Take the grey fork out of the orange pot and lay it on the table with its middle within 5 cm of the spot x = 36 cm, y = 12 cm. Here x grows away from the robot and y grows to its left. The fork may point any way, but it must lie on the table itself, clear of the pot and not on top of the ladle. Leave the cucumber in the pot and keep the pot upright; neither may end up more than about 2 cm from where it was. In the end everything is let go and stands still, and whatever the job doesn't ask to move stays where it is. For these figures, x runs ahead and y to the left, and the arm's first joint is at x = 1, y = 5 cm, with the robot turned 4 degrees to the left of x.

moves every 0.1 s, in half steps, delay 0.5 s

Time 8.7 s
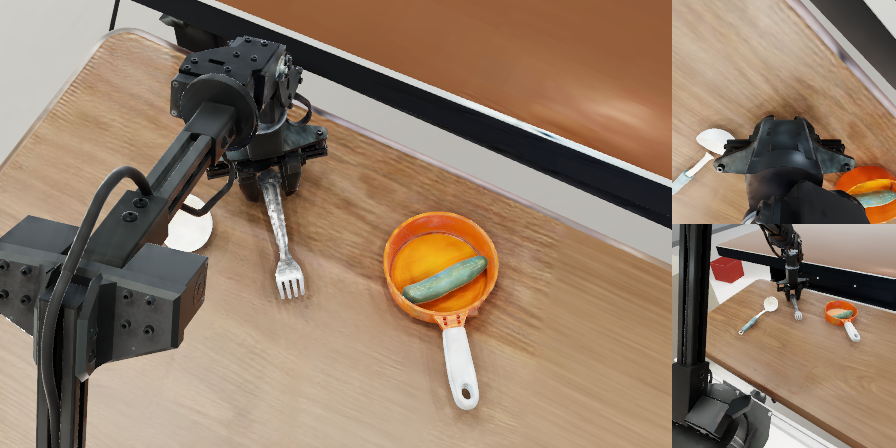C562 R483699363501600496402501478020

hold
hold
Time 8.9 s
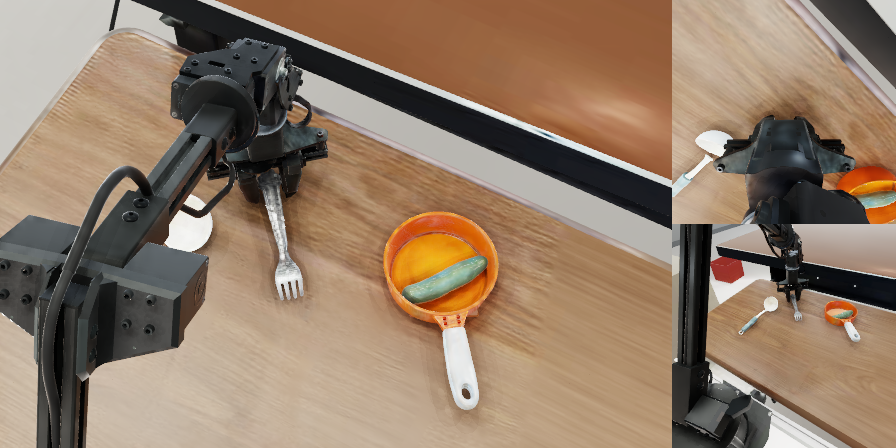C562 R483699363502600496402501479020

hold
R500498500500500500532
R500500502500500500532
R500490500500500500519
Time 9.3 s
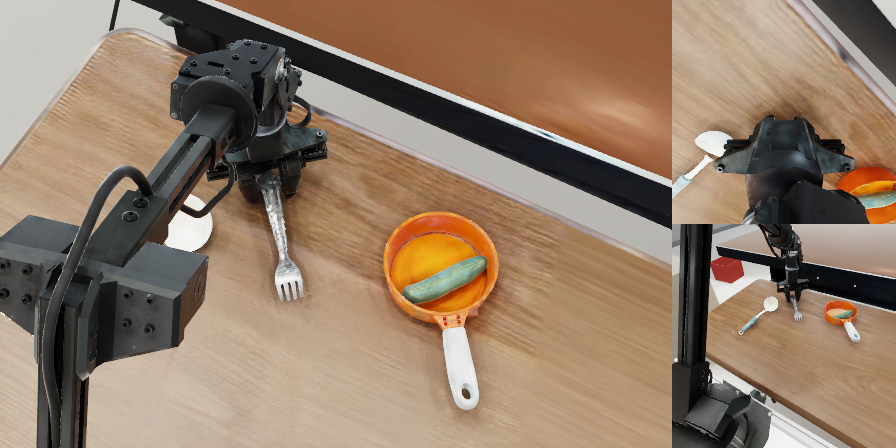C562 R483700363502600496402501478020

R500480500
R500454502
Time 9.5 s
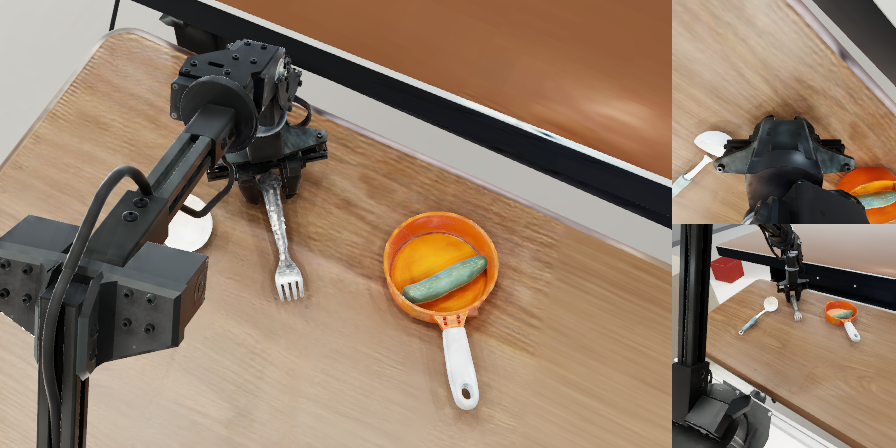C562 R483700363502600496402501478020

R498436502
R500424504
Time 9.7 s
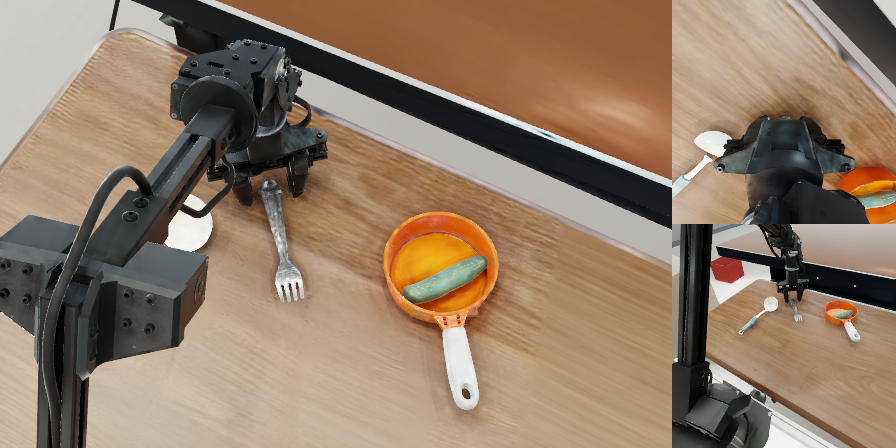C562 R483700363502600496402501478048

R502420508
R502448506
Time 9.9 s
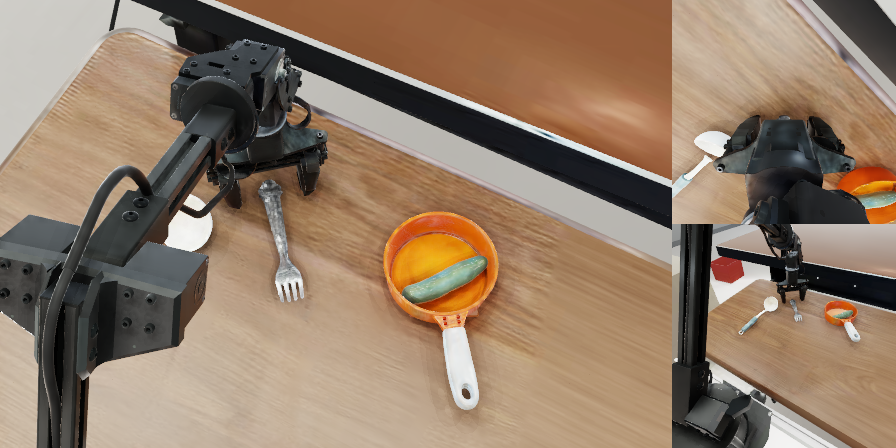C562 R483700363502600496402501478051

R504474504
R502486502
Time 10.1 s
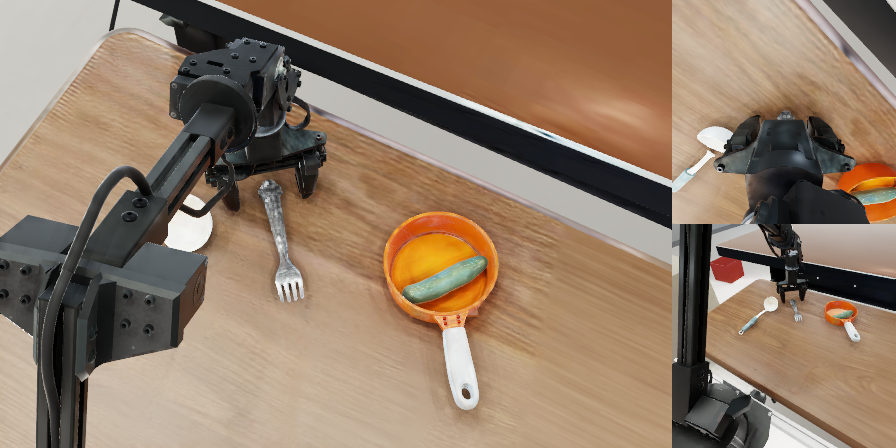C562 R483698362501600493402500478051

R502486502
R502486502
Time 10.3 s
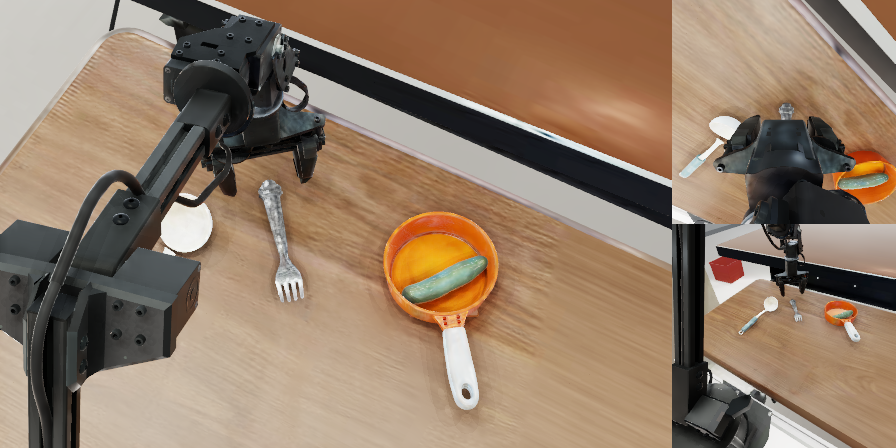C562 R483690362501600494402500478051

R502486502
R502488502
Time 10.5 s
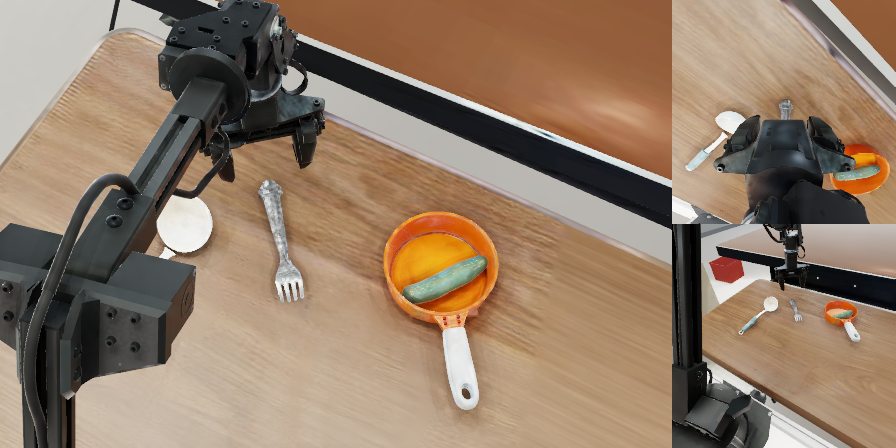C562 R483688363502600495402500478051

R502492500
R502496500
hold
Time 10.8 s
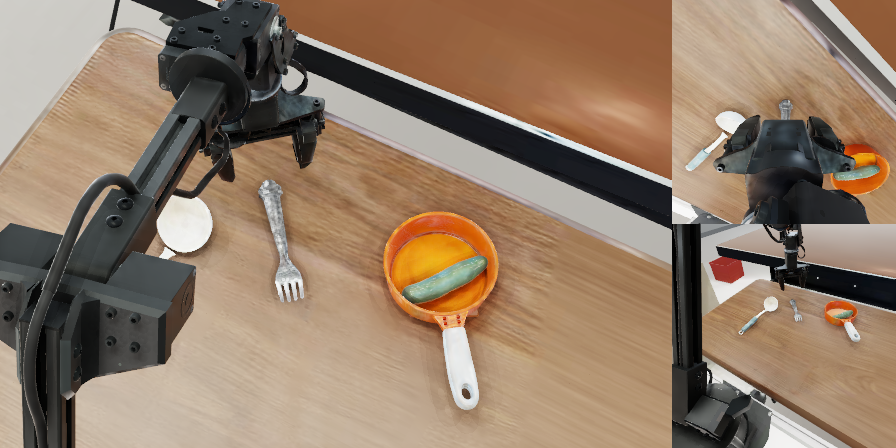C562 R483688363502600495402500478051

hold
hold
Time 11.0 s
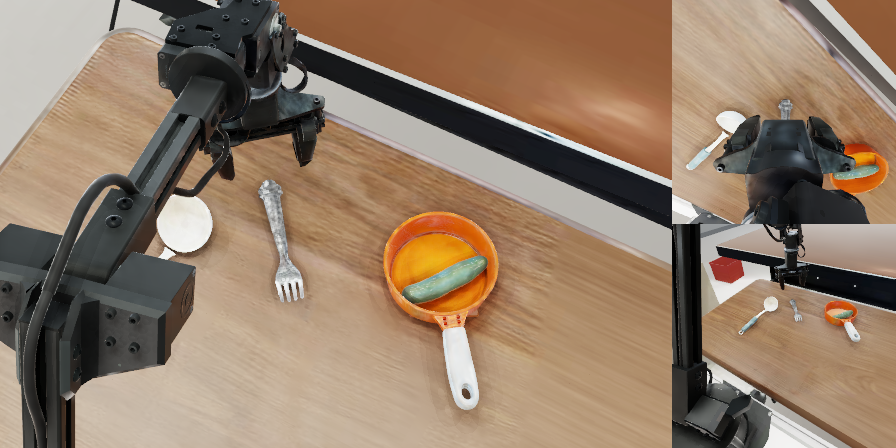C562 R483687363502600495402501478051

hold
hold
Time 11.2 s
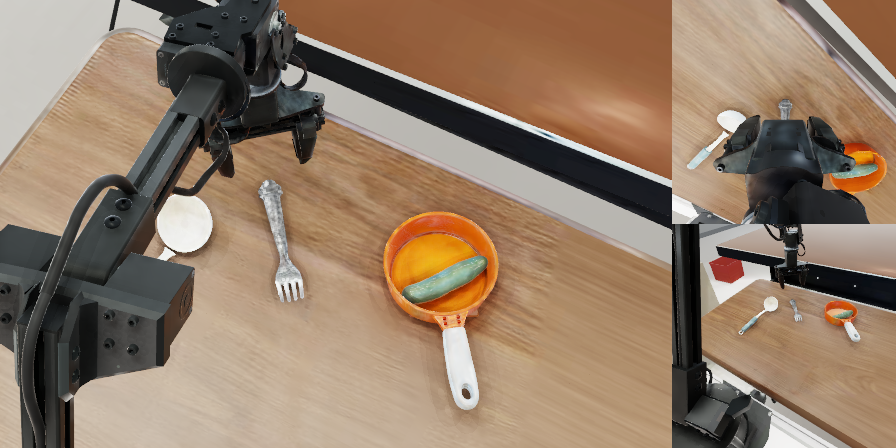C562 R483687363502600495402501478051

hold
hold
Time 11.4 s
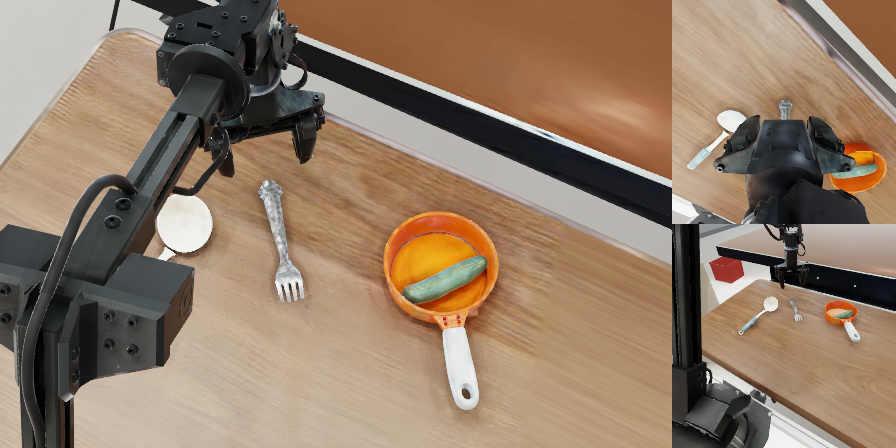C562 R483686363502600495402501478051

hold
hold
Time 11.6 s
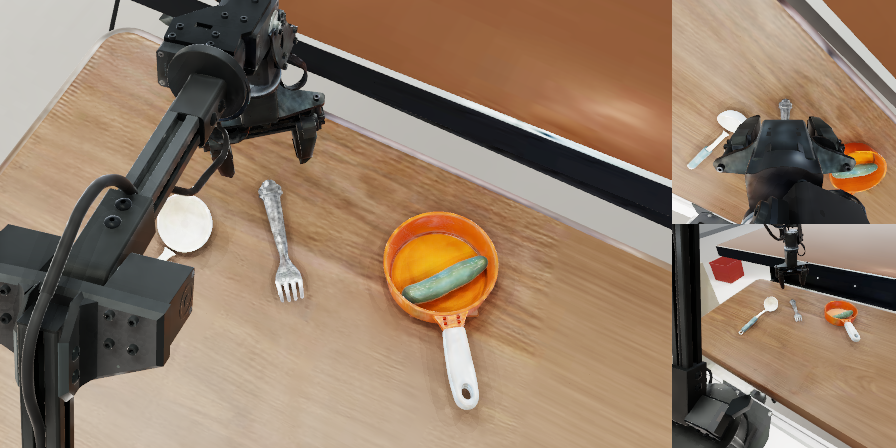C562 R483686363502600495402501478051

hold
hold
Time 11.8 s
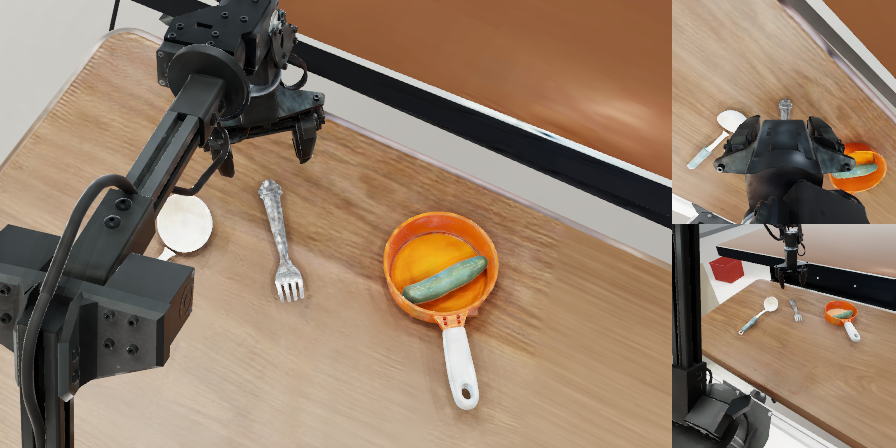C562 R483686363502600495402501478051

hold
hold
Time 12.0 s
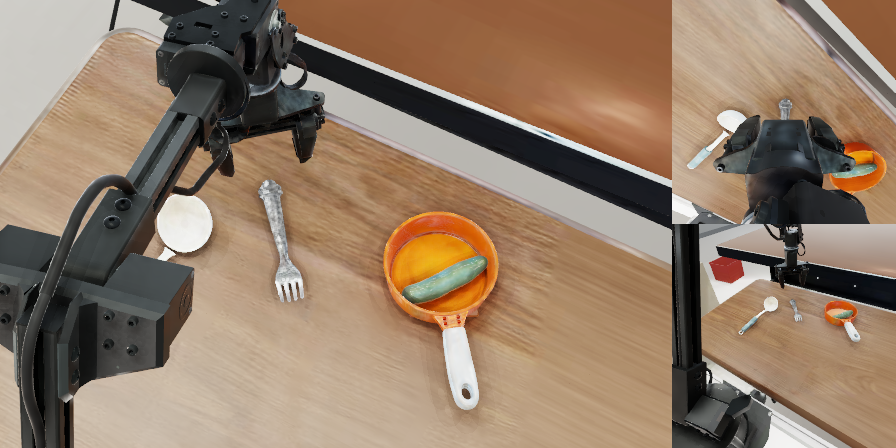C562 R483686363502600495402501478051

done
